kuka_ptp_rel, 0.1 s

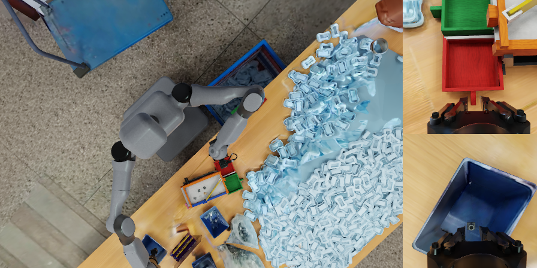R joints -137 -44 55 40 -115 27 64, 542 -580 24, 0 1 -100, -59 81 1, 24. L joints 133 47 -84 -122 -146 23 -51, 399 112 24, 24 -9 -97, -36 -93 0, 21. Camera 153 167 2011, 3 -2 -100, 69 72 1

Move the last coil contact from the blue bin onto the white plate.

R: PTP_REL {A1 -0.12, A2 0.03, A3 0.05, A4 0.11, A5 0.03, A6 0.02, A7 -0.14}
L: GRIP(21.6)
